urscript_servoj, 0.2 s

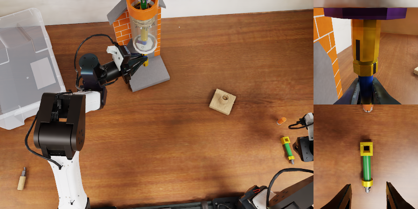R joints -58 78 50 -54 -13 -61, 165 -438 91, 26 1 -97, 6 -100 1, 35. L joints -9 127 67 60 59 1, 489 36 145, 39 -92 -1, -92 -39 2, 12. Camera 23 29 893, 37 -3 -93, -8 -100 0
servoj([-1.0206, 1.3693, 0.8796, -0.9442, -0.2269, -1.0624]) # right
rq_move(165) # right
servoj([-0.1491, 2.2208, 1.1646, 1.0504, 1.0330, 0.0197]) # left
rq_move(224) # left

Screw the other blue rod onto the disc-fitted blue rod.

rq_move(164) # right
servoj([-0.1737, 2.1907, 1.1020, 1.1011, 0.9030, 0.0002]) # left
rq_move(255) # left
